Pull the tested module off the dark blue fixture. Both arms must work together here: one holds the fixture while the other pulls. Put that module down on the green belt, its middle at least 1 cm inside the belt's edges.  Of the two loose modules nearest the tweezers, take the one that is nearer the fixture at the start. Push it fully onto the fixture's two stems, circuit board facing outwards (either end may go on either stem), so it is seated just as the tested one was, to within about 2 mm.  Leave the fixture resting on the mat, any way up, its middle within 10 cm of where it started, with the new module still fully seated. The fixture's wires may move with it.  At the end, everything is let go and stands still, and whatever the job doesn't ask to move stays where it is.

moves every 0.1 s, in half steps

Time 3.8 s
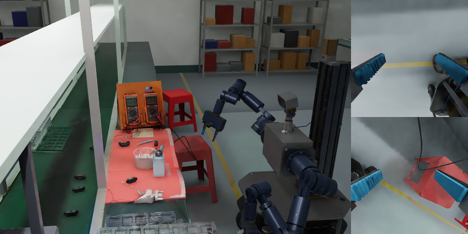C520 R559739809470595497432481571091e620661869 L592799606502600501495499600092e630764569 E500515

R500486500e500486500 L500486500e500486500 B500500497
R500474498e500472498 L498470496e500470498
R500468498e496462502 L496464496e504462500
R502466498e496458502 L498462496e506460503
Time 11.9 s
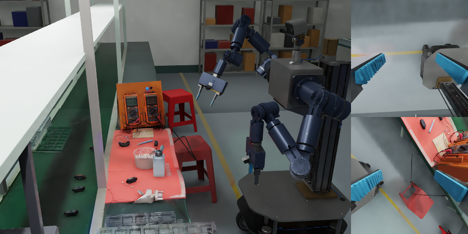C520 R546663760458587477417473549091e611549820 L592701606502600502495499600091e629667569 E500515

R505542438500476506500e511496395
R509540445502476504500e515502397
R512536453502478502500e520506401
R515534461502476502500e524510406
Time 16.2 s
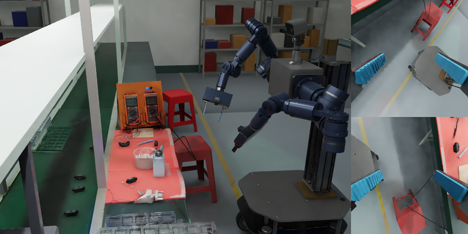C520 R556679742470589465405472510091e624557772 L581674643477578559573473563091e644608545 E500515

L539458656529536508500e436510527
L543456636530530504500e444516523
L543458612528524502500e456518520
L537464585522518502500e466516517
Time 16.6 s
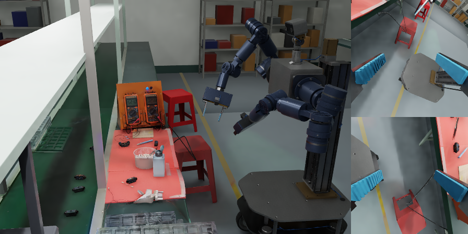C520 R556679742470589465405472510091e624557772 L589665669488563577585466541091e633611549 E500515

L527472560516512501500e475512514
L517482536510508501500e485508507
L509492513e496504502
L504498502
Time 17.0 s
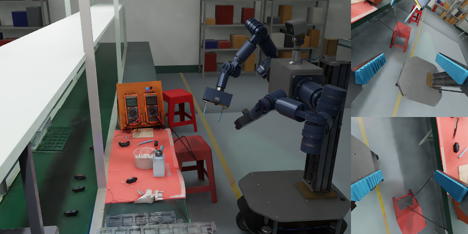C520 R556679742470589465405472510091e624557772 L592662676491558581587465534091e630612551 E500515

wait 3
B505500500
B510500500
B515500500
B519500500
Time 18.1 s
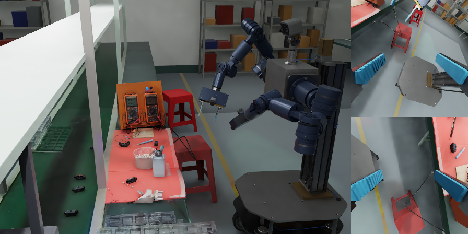C520 R549679741470589465405472510091e618557772 L585662675492558581587465534091e624613550 E500515

B521499500
B520499500
B520499500
B520499500
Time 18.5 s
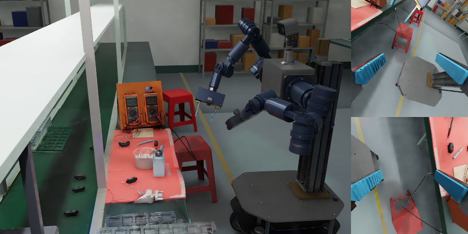C520 R544679741470589465405472510091e613557771 L581662675492558581587465534091e619613550 E500515

B520499500
B521499500
B521499500
B521499500
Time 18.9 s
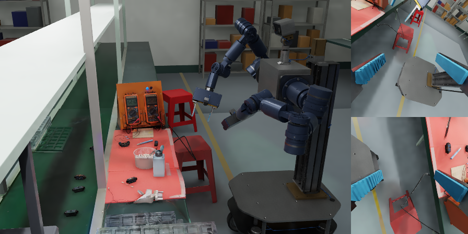C520 R540679740470589465405472510091e608557771 L576662674492558581587465534091e614613550 E500515

B521498500
B521498500
B520498500
B520498500
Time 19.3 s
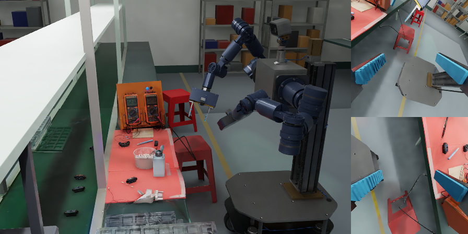C520 R535679740470589465405472510091e603557771 L571662674492558581587465534091e609613549 E500515

B520498500
B521498500
B521498500
B521498500
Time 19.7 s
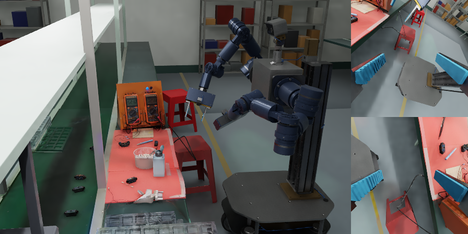C520 R530679740470589465405472510091e598557770 L566662674492558581587465534091e604613549 E500515

B521498500
B520498500
B520498500
B520498500
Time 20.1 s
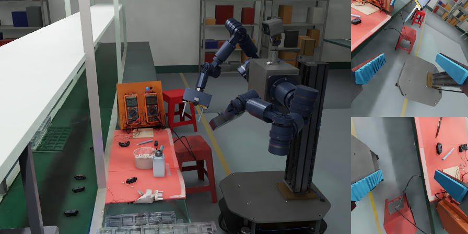C520 R525679739470589465405472510091e593557770 L561662673492558581587465534091e599613549 E500515

B521498500
B521498500
B521498500
B521498500
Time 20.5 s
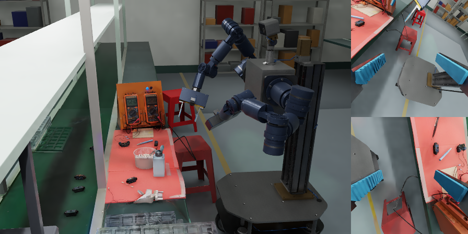C520 R520679739470589465405472510091e588557770 L556662673492558581587465534091e594613548 E500515

B520498500
B520498500
B520498500
B521498500
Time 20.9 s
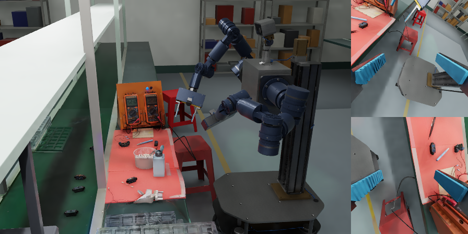C520 R515679739470589465405472510091e584557769 L552662673492558581587465534091e590613548 E500515

B521498500
B521498500
B521498500
B521499500
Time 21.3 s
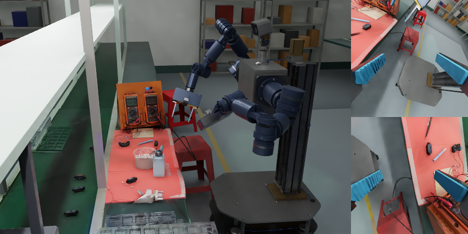C520 R510679738470589465405472510091e579557769 L547662672492558581587465534091e585613548 E500515

B520499500
B520498500
B520498500
B521498500
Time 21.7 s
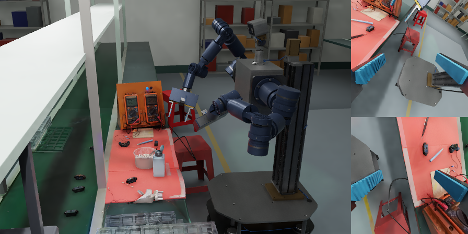C520 R506679738470589465405472510091e574557769 L542662672492558581587465534091e580613547 E500515

B521498500
B521498500
B521498500
B521498500
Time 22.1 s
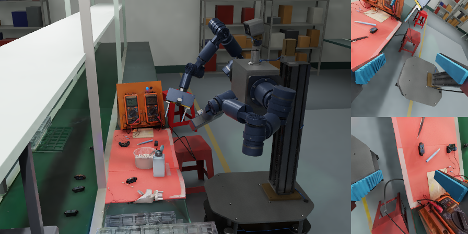C520 R501679738470589465405472510091e569557768 L537662672492558581587465534091e575613547 E500515

B520498500
B520498500
B520498500
B521498500
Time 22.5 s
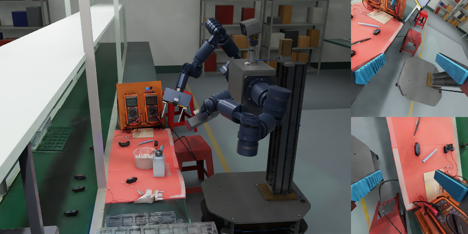C520 R496679737470589465405472510091e564557768 L532662671492558581587465534091e570613547 E500515

B521498500
B521498500
B521498500
B520498500
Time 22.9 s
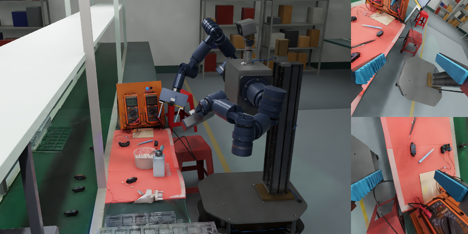C520 R491679737470589465405472510091e559557768 L527662671492558581587465534091e565613546 E500515

B520498500
B520498500
B521498500
B521498500
